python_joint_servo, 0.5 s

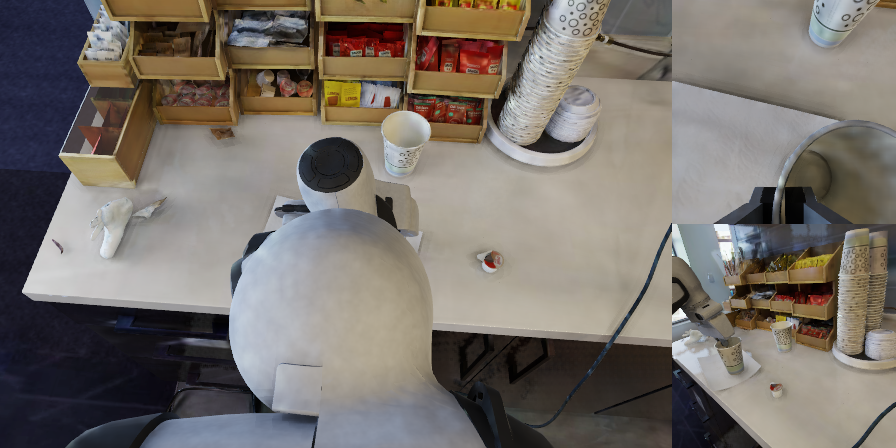R joints -4 -19 6 -168 -14 163 58, 377 12 108, 25 -10 -96, 1 -99 10, 2. Camera -6 4 804, 49 5 -87, 9 -100 0
arm.servo_j([-0.068, -0.339, 0.107, -2.939, -0.236, 2.842, 1.014])
arm.gripper.move(0.002)

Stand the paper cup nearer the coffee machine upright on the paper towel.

arm.servo_j([-0.090, -0.329, 0.120, -2.939, -0.290, 2.852, 1.070])
arm.gripper.move(0.004)
